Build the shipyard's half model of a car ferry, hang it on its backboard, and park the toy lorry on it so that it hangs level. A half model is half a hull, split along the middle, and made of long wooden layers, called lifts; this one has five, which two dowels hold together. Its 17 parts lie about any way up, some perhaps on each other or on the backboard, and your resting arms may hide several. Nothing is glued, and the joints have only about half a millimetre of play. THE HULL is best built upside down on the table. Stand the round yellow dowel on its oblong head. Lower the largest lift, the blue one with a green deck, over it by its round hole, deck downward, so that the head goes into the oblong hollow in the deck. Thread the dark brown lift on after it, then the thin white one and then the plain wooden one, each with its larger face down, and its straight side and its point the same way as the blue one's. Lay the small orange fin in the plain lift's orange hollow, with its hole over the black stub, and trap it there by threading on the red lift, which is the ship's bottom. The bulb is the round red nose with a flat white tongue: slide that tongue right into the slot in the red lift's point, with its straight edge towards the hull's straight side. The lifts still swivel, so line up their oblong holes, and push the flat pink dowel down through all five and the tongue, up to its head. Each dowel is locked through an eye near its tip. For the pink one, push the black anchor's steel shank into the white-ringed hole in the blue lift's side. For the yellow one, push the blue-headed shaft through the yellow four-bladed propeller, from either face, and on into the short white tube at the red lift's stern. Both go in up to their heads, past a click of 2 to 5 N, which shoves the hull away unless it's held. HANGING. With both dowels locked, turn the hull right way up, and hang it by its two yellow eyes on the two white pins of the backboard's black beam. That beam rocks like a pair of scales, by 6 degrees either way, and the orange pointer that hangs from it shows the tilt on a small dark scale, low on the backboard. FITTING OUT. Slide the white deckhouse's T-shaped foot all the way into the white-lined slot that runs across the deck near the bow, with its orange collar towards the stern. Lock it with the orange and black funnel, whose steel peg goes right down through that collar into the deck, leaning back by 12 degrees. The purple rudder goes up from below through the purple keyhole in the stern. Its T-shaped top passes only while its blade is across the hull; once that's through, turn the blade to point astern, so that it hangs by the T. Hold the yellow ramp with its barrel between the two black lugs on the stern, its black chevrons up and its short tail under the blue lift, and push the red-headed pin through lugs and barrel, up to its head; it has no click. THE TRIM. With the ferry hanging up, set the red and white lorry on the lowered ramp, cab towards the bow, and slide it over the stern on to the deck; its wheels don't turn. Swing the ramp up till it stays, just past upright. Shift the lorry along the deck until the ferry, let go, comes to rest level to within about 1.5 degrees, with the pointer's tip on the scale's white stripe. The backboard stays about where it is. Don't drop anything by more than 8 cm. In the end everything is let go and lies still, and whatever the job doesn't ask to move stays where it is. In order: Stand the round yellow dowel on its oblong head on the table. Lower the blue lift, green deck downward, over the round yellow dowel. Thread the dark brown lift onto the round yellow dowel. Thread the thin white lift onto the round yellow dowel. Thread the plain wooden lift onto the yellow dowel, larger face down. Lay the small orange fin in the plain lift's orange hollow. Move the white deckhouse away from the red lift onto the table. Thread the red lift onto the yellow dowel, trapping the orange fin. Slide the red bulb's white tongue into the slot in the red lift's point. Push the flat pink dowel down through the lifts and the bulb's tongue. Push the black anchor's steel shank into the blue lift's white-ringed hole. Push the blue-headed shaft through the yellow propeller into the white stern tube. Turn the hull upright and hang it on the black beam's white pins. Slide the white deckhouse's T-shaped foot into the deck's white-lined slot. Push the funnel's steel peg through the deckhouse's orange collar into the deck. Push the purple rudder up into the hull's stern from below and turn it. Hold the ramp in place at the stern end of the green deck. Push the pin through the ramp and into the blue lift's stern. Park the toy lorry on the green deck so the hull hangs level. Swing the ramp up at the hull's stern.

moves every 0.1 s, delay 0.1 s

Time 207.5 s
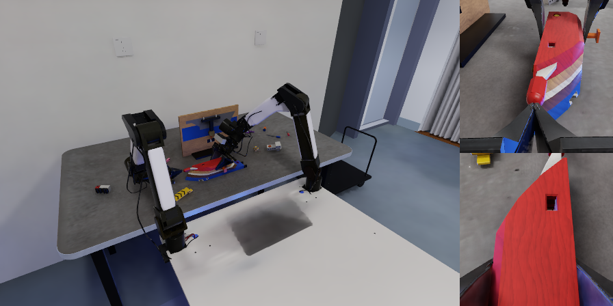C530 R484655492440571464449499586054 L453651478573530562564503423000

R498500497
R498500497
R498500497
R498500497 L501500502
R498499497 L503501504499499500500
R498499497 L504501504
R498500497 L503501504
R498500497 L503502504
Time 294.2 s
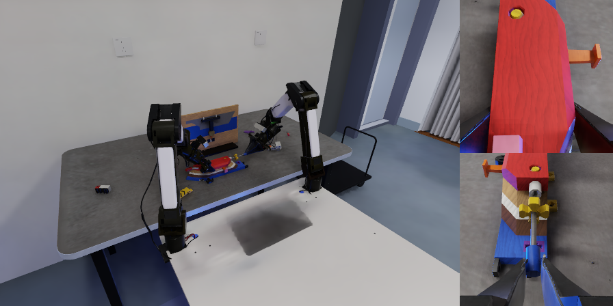C530 R523652517426551456450502587011 L484655491561571535548502413054

hold
R499500499
R498500499
R498499499
R498498499
R497499499
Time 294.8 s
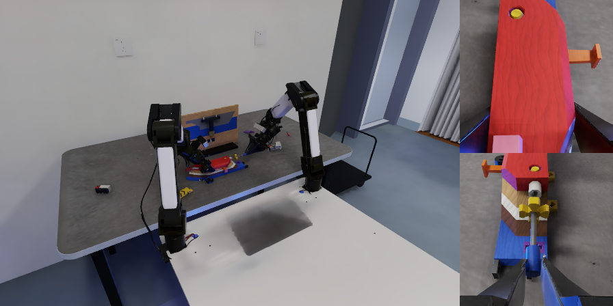C530 R523652516426552456450503587011 L484655491561571535548502413054

R497499499
R497499498
R497499498
R496499498
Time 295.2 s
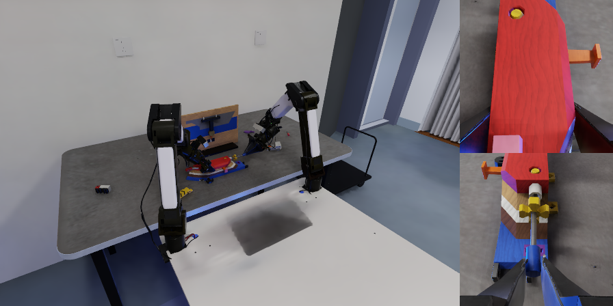C530 R522653516426552456450503587011 L484655491561571535548502413054

R496500498
R497499499
R498499499
hold
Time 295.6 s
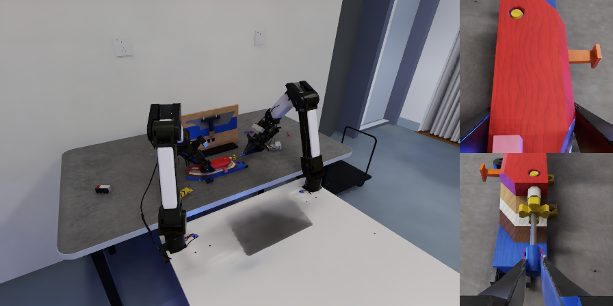C530 R521653516426552456451503587011 L484655491561571535548502413054

hold
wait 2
R497500498500499500504
R493500496
R491500495
